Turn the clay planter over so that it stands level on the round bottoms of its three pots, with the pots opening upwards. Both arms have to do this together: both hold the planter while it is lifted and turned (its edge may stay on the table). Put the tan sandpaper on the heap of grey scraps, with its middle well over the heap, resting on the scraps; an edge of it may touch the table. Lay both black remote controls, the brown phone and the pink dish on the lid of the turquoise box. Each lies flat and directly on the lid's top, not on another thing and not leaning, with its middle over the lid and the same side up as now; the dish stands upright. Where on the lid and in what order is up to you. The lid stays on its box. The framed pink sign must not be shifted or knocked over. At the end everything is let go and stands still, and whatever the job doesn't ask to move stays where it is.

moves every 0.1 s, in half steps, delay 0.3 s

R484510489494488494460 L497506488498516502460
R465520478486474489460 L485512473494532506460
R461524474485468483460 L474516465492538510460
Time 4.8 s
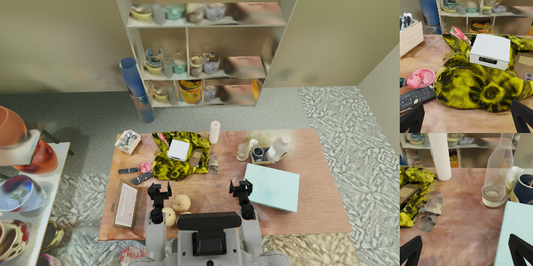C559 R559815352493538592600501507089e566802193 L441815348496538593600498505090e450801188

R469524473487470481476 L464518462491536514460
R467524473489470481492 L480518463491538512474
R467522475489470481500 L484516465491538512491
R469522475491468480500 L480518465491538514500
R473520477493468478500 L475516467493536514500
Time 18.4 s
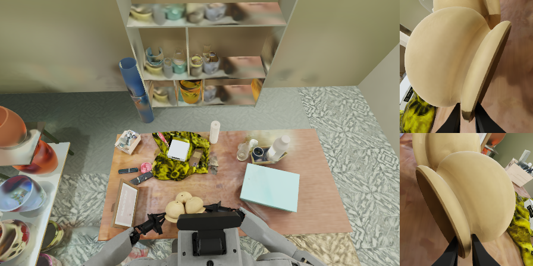C559 R505830314407529525512459591014e630785227 L451831305575533557530560426014e358746205

R481444485469506519506 L522446497477494471506
R484452489469506517500 L522450499475492471500
R486458491467508519500 L520458497475494471500e478464541
R484462491467508519506 L518458499475494471500e480464545
R484466491467508519500 L514462509477494473500
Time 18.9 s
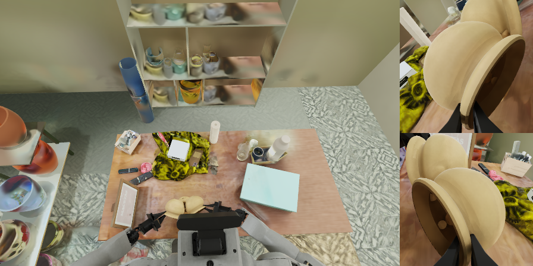C559 R504822314407525527524488596011e630785224 L452822305575530559551531420012e353738211

R484470493465508518500 L511464513477494473500
R486472497465508518500 L513474513477492473500
R486476499467508519500 L514480509475492473500
R486478503467508519500 L514486511475492473500e500506510
R486486501465508516500 L512492511475492475500e502510506
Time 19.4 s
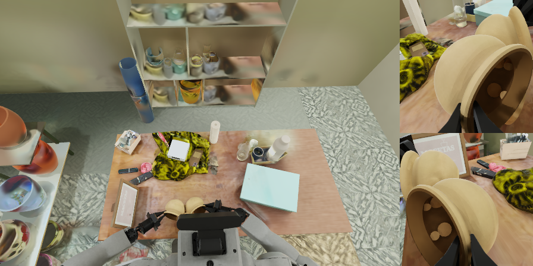C559 R504821314407525528533522592011e627786221 L452819306576530558561499421012e351734216

R486494501463508516500 L511490515477494475500
R486494503465510516500 L513488517479492475500
R488496505465512514500 L515492517477492475500
R488496505463510514500 L517498513475494475500
R486504507463510514500 L519504513475494475500
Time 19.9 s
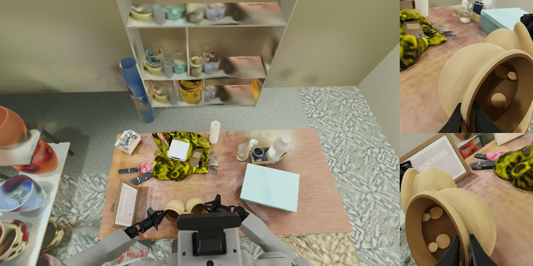C559 R503823316408527528538548579011e622789218 L452822309575532558566471431012e352737216

R485506511465510514500 L519510515475492475500
R483514513465512516500 L521518519475492475500
R483520513463514516500 L523524521475492475500
R485524519463516512500 L525524525475490475500
R487522521465516510500 L525522527473490473500
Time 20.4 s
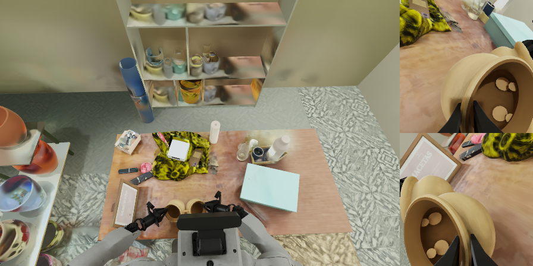C559 R504830318410533528543572554011e614794215 L452829312575536556565444448012e356746214

R487518523469516511500 L527518527475492475500
R487514523471514511500e466518508 L527514527479492477500
R485500515483510511500e491508516 L525498519489496481500
R487496517488508509500 L525496515491498484500
R489494520488508509500 L527496513487496481500
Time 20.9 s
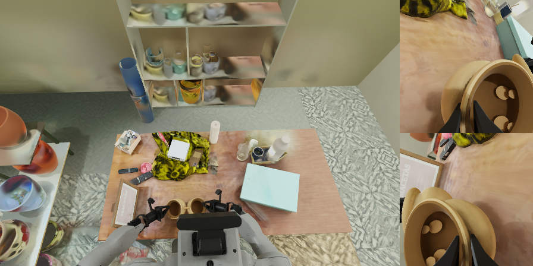C559 R505843323414541530548585523012e604799213 L452841318573541554561426472012e362758212

R487496519488508509500e493506518 L525496513487496481500
R487494515492508508500e507502520 L524494509493498486500
R491490514496506506500 L526492501495500488500e516520495
R493492512496504504500 L526492497495500488500e514518493
R494494510496504504500e511498517 L524494495495500488500
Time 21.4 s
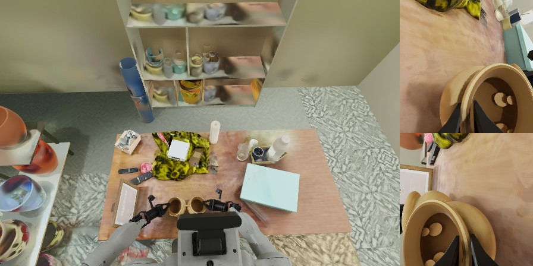C559 R505848325415545529549587509012e603800216 L452846322573543553558420484012e366765213

R494498510496504504500e515498521 L524496495494500490500
R496500510498504502500 L524498493492502490500
R496498508 L524494491494502492500
R494496504 L525492489498502492500
R492494502 L525492489498502492500
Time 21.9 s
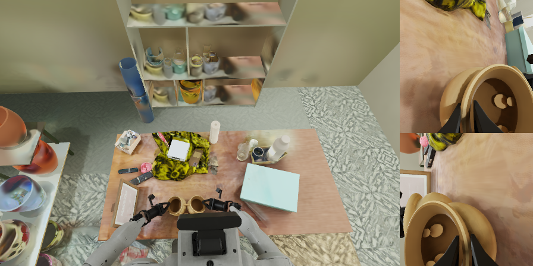C559 R505848326416545529549587504012e605800219 L452848324573544553557419489012e368767213

R492496502 L524492491498502492500
R492496502 L525492489498502492500
R492496502 L525492487498502492500
R492494502 L525492489498502492500
R492494502 L525492489498502492500
R496496502502504500514 L516494491500500494514
R498500502 L510496494500500496500
R500502498502504498496 L502500496500500500495
R504504496502504494488e516492499 L490506500500498502487
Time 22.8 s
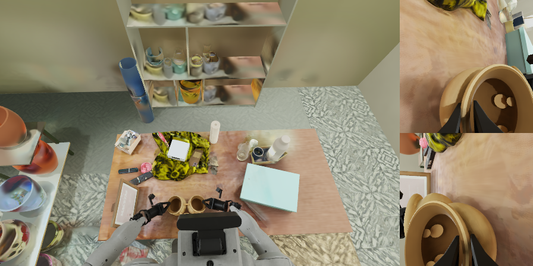C559 R505848327416545530549587504015e605800219 L452847324573543553556418489017e368767213

R504500496502504496522e516492501 L494504498500498500521
R502500494500500498525 L502498498500500498528
R502502496500500500515 L502500496500500500516
hold
L504498498
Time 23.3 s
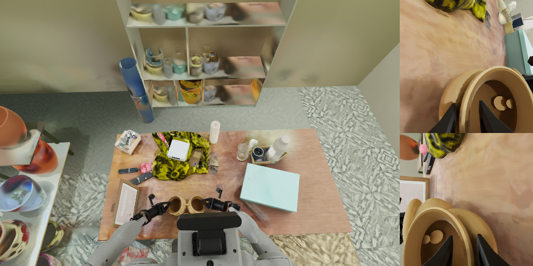C559 R505848327418547534551586505038e606799219 L452847324573543554557418489039e368768213

L504498498
L502500498
R508490496 L494492494
R514482493 L486482489
R523472489 L481474481
R527470485 L473470483
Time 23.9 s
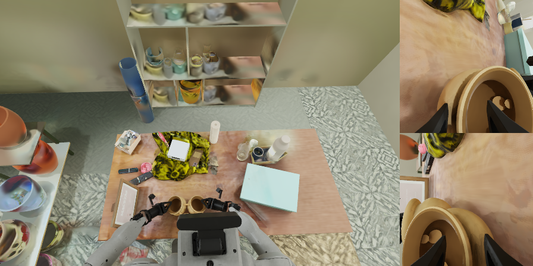C559 R505848327418546534551586505039e607799218 L453847324573542554556418489040e367766212

R527452481502492498500 L477446487500502506500
R525438477504484494500e563464515 L484424493500506510500
R521456479510474492500e574460539 L489430514501512522516
R523484481515466489500 L491454532500516534516e476466535
R523506487517466485500 L490468552504518536509e492496536
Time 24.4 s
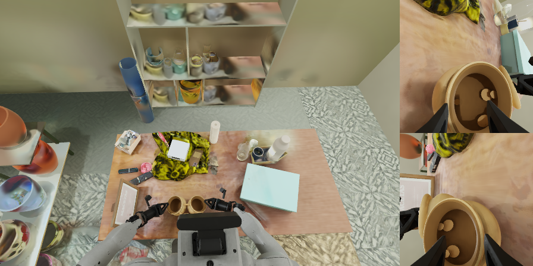C559 R511836323416546530551586510039e616794219 L448834320572546552560421488043e361756214

R522510491515466487500 L493472558507518530500
R517512487515466489540e559460575 L487480563507520530500
R518514491515466487540e557458579 L481484565509520528500
R522506505512480491537 L486488551507512518500
R523504513512482491517 L478490555507512518500
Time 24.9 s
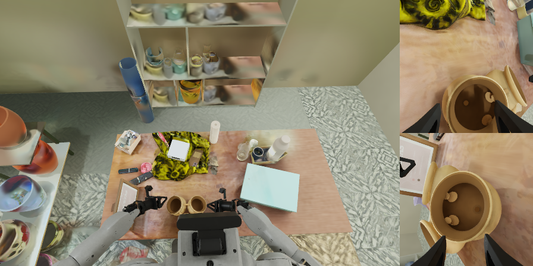C559 R513837316414551511551579533053e628787229 L445828330564564543576439476055e357751222

R514510495514472491507e528472555 L473496557505518522500
R511516478512464491500e531466565 L465502565507522524500
R520512495517464489500 L462490578511522521500
R528510511521468489500 L454490580511522521500
R518508503518468491500 L451494574509522520500
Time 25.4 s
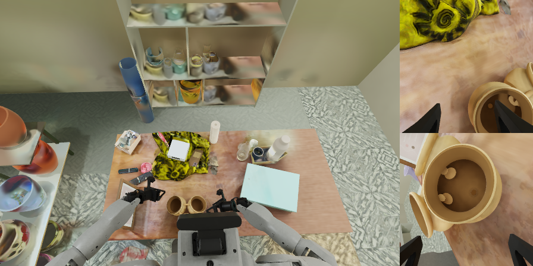C559 R515840310417555494545572553089e636780242 L440829340557574536581456462055e358755231

R513512489516466491500 L451500568507520518500
R512512491516466491500e512474553 L449500568507520516500
R514510495516466493500e512474555 L447498568507520514500e501490558
R518506503520466493500 L445498564505518514500e500486556
R518504507520466493500 L441498561505520514500
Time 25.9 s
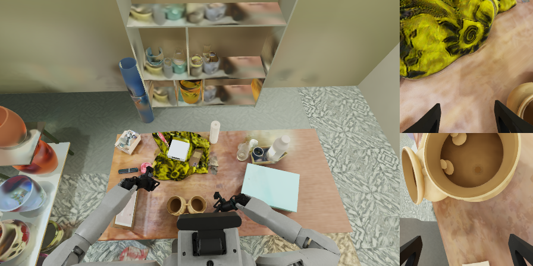C559 R519844306427564477528559575089e639774255 L427830357551581530577473442055e359756244

R514504499518466495500 L433500567507522516500
R510506492518466495500 L431502565507520514500
R512506493518468495500 L441500559507518512500
R510502496518468495500 L444504550506518510500
R508500494518466497500 L444508544504518510500
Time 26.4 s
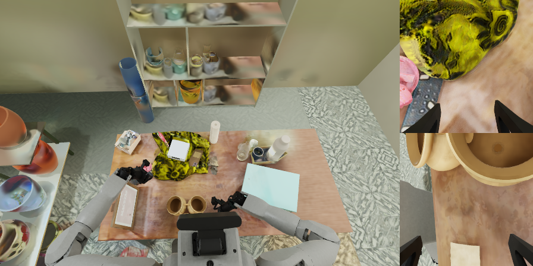C559 R522847303439572468508546588089e640771263 L414832368547585524568483429055e360755254

R508500494518466497500 L438510541503516512500
R508500494518466497500 L438512539505516512500
R506498494518466499500 L438512535505516512500
R506498494518466499500 L438512533505514512500
R506498494518464499500 L437514527505514512500
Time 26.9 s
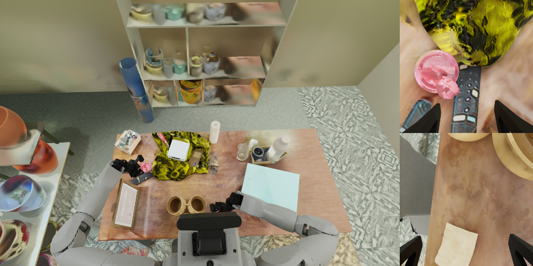C559 R526849299453580462482533593089e640768270 L400836376541589519557491418055e363755263

R504498492518464501500 L437518523505514512500
R502496494518466503500 L435522517505514512500
R504496494516466501500 L439522513505512512500
R502496498510478500500 L464512508504506506500
R500496500508482502500 L470510503504504506500
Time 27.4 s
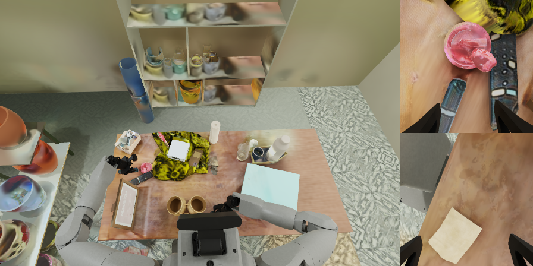C559 R528850296465586462454520587089e640766274 L384841382534592519545501411055e365755269

R502498498510482502500 L470512501506506506500
R502498496510482500500 L466514498506506506500
R502496496506484500500 L468514501504504506500
R504496498510476502500 L482506501
R504498496514468503500 L494502502
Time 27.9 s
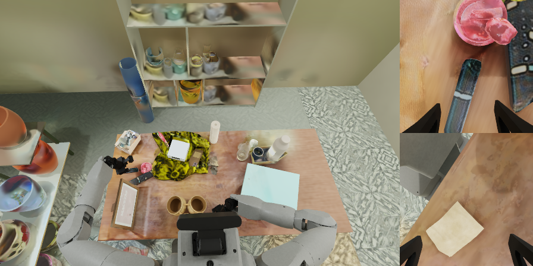C559 R529850294472589464439513578089e640765277 L375845382530593520539507408055e365755270

R504498492514464503500 L500498504
R504498492514464505500 L500498504
R504496496514464505500e500500502
R508496496512464505500 L500498504
R506500492510464504500
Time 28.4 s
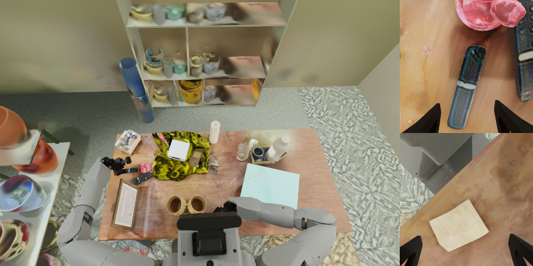C559 R531851292479592467420504560089e640764279 L372846382528594520539508408055e365755270

R509502488510462504500
R504498496506478502500
R498494506504494500500e498504498
R498496508e498506496
hold
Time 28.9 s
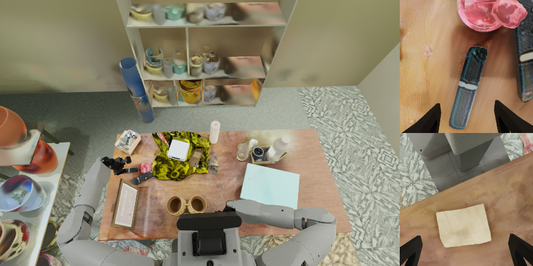C559 R533851289486594469406497534089e640763279 L372846382528594521539508408055e365755270

R500504490
R500502494
hold
hold
hold
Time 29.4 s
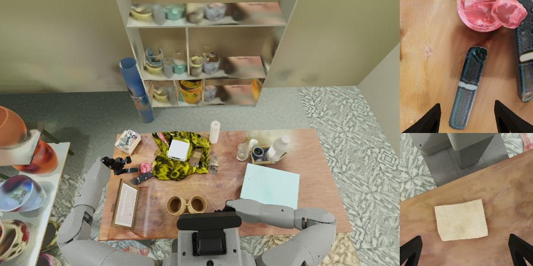C559 R533850291486595470406497534089e639764279 L372846382528594521539508408055e365755270

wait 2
R502516496504488496500
R502530492510474492500
R498542490508476494500
R496546498504486496500e478534489
R500540506504494498500e485530481
R502536494
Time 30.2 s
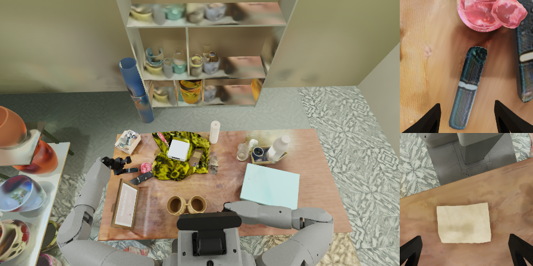C559 R533855288493596473402499522089e637766280 L372846382528594521539508408055e365755270

R505526484
R502518498
R500510504
R500508504e496512490
R500506502500500500472e496510490
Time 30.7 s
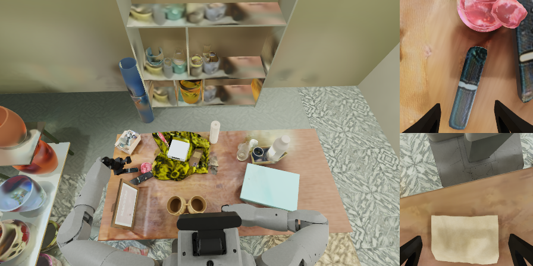C559 R534862289495597475402500520089e635771278 L372846382528594521539508408055e365755270

R502506496500500498472
R502504494498500498485
R502502498500500500493
R502502500500500500493
R504502500500500498493
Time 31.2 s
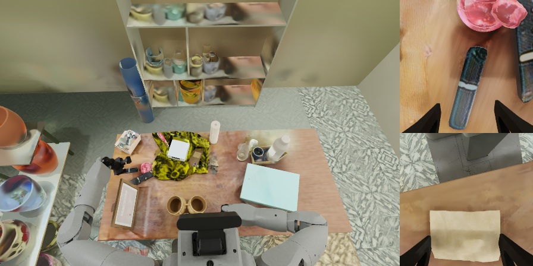C559 R533863290494597475402499520069e634772277 L372846382528594521539508408055e365755270

R502488500
R502472500
R500442502
R500418502
R499440512
R499476514
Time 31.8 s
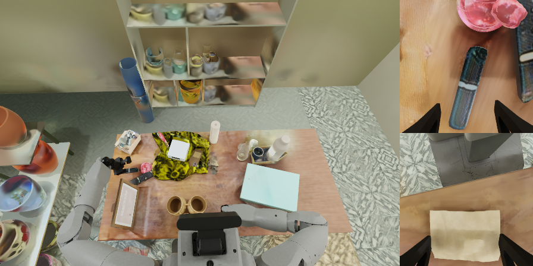C559 R533859287496596473402501519069e635771277 L372846382528594521539508408055e366755270

R502500506
R502500502
hold
hold
hold
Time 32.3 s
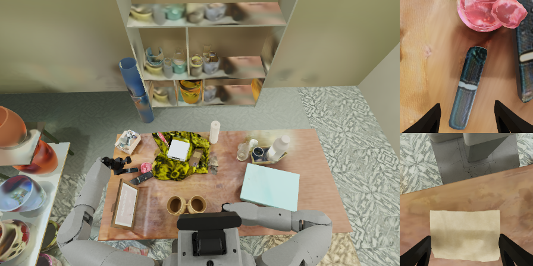C559 R533851290495597475402500519069e637768278 L372846382528594521539508408055e366755270

R497502530
R493504558500504502490
R491504578
R490502586502504500490
R491504578
R491504574500504500490
R491502574
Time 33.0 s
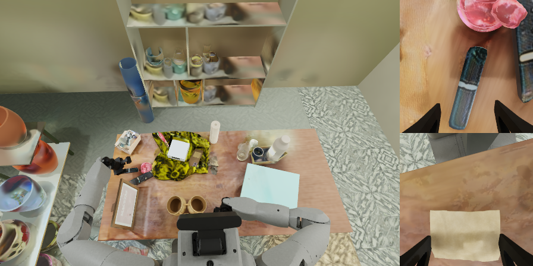C559 R532852303494597475403500523069e634769282 L372846382528594521539508408055e366755270

R491502576502504500490
R489504576e471514523
R489502576500502500490e471514521
R489504572498504502490
R489506568
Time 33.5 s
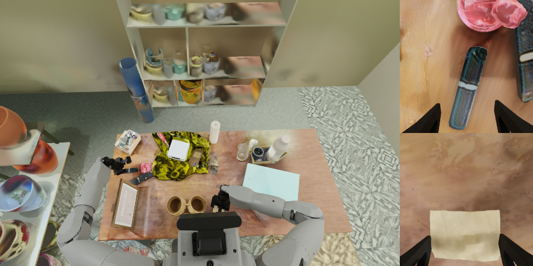C559 R531853319494597475403500525069e628770288 L372846382528594521539508408055e366755270

R491504572500502500490
R488498580502504500490
R488496580
R489498576502504500490
R491498574
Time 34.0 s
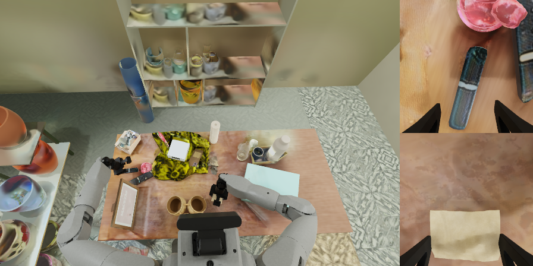C559 R529855337492596475404500529069e621772295 L372846382528594521539508408055e366755270

R489498574500504500490
R489496576500504500504
R487496577502504500490
R487496575502502502493e455506528
R487496575500502502493e453506528
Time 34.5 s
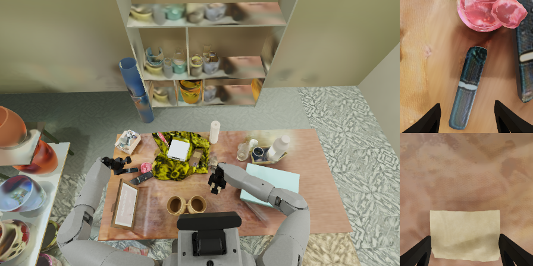C559 R527855356492597475406501533069e612772303 L372846382528594521539508408055e366755270

R489498572500504500493
R489498572
R487496573500502500490
R487496577500504500490
R487498575
